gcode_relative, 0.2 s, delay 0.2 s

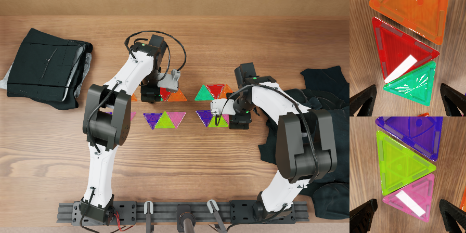R 323 -180 18, -1 14 -99, 100 1 -1, 85. L 425 105 16, -2 1 -100, -100 0 2, 85. Camera 26 28 899, 32 0 -95, -1 -100 0

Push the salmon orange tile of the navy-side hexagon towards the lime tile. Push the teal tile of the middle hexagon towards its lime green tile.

T1 G91 G1 X25.4 Y0.1 Z15.4 A-1.6 B0.2 C0.0 S85.3
T2 G91 G1 X1.5 Y2.0 Z4.0 A0.5 B1.1 C0.4 S85.2
